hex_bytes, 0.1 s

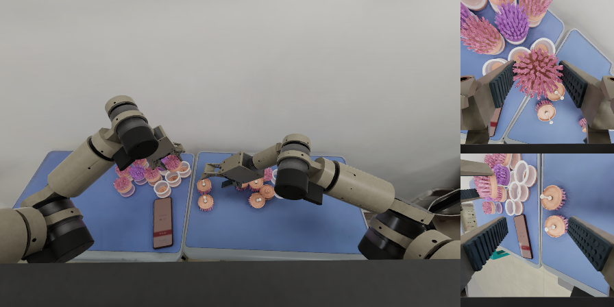R -53 591 338, -60 78 18, 79 62 -3, 69. L -190 596 410, 8 96 25, 85 -20 48, 50. Base. Head 0 53. Camera 721, 0 80 60, 100 0 0

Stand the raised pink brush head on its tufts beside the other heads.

81B7E67D482F7ED8E313A7E98327E27597D581D89C800800800800800
